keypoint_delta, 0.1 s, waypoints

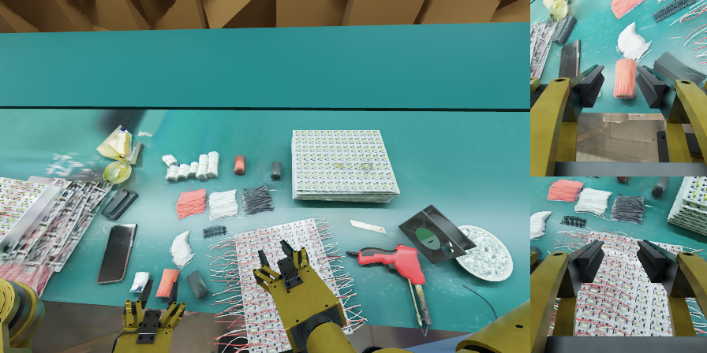R -4 516 118, -26 74 61, 92 0 39, 45. L -273 561 46, -29 68 67, 91 42 -4, 44. Camera 626, -4 84 53, 100 4 0

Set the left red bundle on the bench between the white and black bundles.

done
